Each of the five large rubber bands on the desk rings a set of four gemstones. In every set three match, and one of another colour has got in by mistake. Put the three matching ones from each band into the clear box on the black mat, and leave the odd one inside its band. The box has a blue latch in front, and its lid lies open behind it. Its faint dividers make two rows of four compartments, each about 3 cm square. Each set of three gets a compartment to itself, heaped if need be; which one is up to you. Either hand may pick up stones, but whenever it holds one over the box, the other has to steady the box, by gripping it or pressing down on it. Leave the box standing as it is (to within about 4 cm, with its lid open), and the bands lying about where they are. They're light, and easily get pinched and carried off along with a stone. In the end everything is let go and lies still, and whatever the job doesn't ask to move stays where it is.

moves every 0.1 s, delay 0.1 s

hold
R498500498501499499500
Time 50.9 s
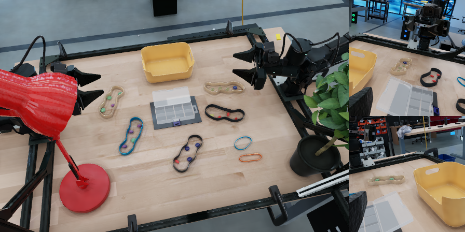C556 R546654407402504517518509598080 L444647378594507533533473410080

R496500496502498497500
R494499494503497496500
R492499492503496495500
R490500490503495494500
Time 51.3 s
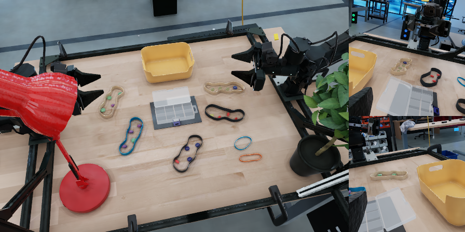C556 R544654406401508514515505599080 L444647378594507533533473410080

R487501488503494492500
R485503487503494491500
R482506486504493491500
R480509484504493491500
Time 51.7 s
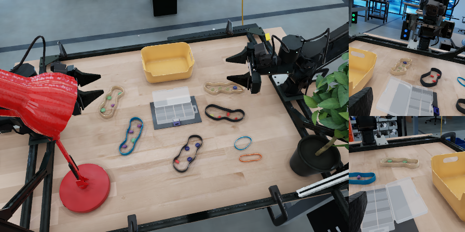C556 R539655401402519507507500600080 L444647378594507533533473410080

R478513484503493490500
R477516484502492489500
R476518486502493490500
R476521485501493490500
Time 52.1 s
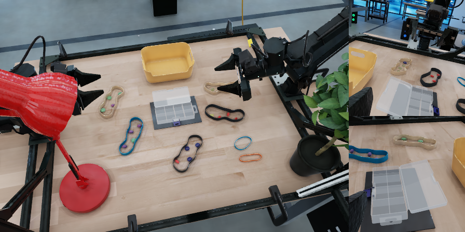C556 R530662394406534498496495600080 L444647378594507533533473410080

R477523486501493491500
R479524489500494491500
R482524490500494492500
R484525491500495492500
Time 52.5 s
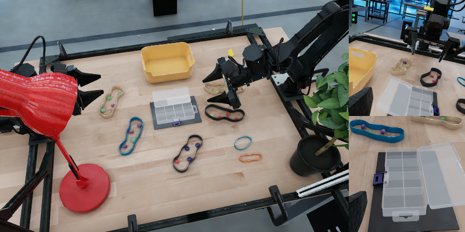C556 R522672389412546490486495599080 L444647378594507533533473410080

R487523492500495493500
R489519494500496495500
R492514496500498497500
R495508498499499498500
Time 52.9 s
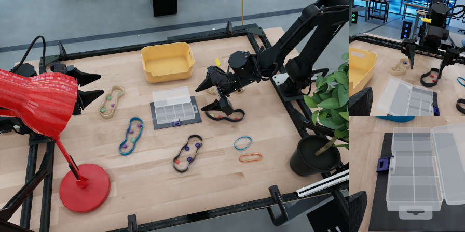C556 R517681387417553485481497598080 L444647378594507533533473410080

R498503499
R499501500
hold
hold
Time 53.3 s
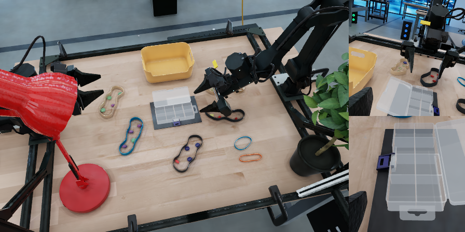C556 R517682386418554484480498598080 L444647378594507533533473410080

hold
hold
R497503500501500500460 L500504503503500507460
R495506499500500500460 L499508506506500514460
R494506499500500500460 L499508506507500518464
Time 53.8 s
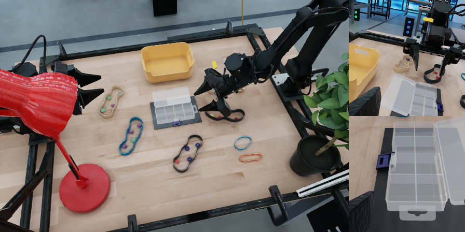C556 R516683386418555484480498598058 L444649379593512534535478409058

R494506498500500500460 L499509507507500518484
R496504498500500500464 L499508507507501517494
R497502499500500501480 L499509507506501518500
R497502500 L499509506506501518500
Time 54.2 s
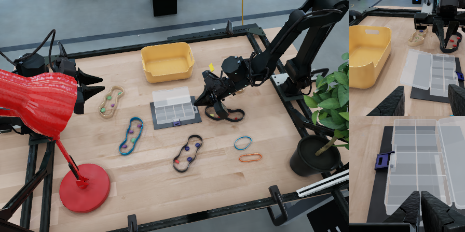C556 R514685386418555484480498598001 L443653382588532535538496408032

R497502500 L498509507506501518500
R498503499 L498509508505502518500
R497502499 L498509508504503518500
R498503499 L497510508504504518500
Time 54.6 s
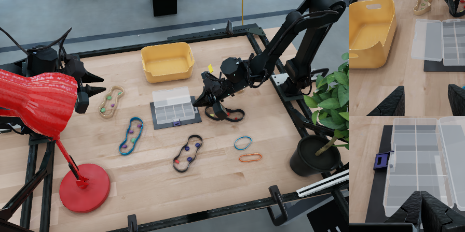C556 R513687385418554484480498598000 L443657385578551536535512407032

R498502500 L497510507503504518500
R498503500 L497509506502505519500
R497502499 L497509506502505519500
R497502499 L496510507501506518500
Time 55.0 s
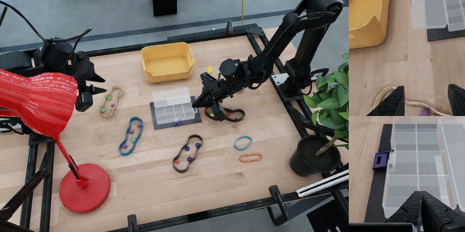C556 R513688385418554484480498598000 L441662387564570533524523406032

R497502500 L496509507501507517500
R498502499 L495509508500506517500
R498502499 L496509506499507518500
L497505504499504511500
